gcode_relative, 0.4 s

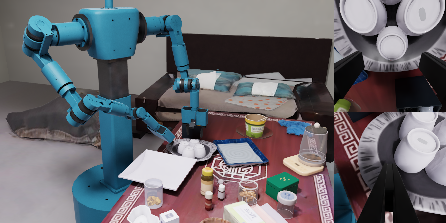R 272 180 70, 5 66 -75, 100 -8 0, 0. L 342 294 110, -5 10 -99, -92 -40 0, 72. Base. Camera 1494 -1006 875, -68 64 -34, 69 73 0

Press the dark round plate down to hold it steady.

T1 G91 G1 X1.7 Y-3.7 Z-10.6 A0.0 B-0.1 C0.1 S0.0
